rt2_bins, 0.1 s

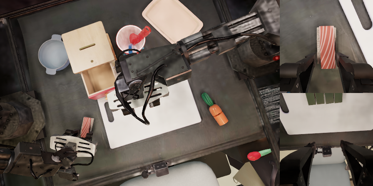R -90 -1 173, -26 0 -97, -1 -100 0, 49. L -118 235 18, 22 -12 -97, -45 -89 1, 34. Camera -108 -5 702, 11 0 -99, -28 -96 -3

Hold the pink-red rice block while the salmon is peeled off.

0 128 128 128 128 128 128 75 128 128 130 128 128 129 255
